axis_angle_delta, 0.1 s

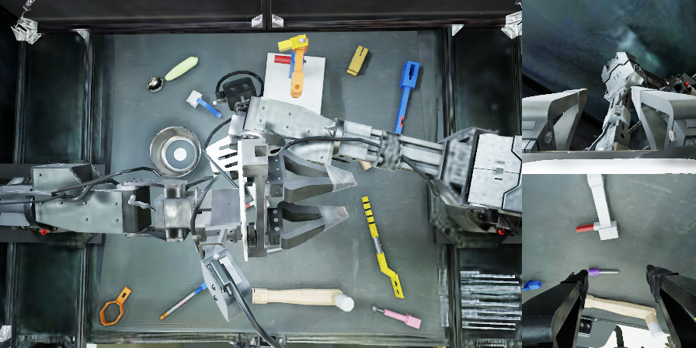R 67 17 204, -15 4 -99, 29 -95 -8, 45. L 5 -82 474, 2 -100 -5, -64 3 -77, 43. Camera 1 -7 855, 8 2 -100, 0 -100 -2

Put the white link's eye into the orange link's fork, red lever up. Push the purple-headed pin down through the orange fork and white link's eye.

right position: -2.4 1.3 -1.2; rotation: -0.14 -0.69 0.71 9.3; gripper: 4.6
left position: -2.2 0.6 1.5; rotation: -0.24 -0.93 -0.27 10.9; gripper: 4.5
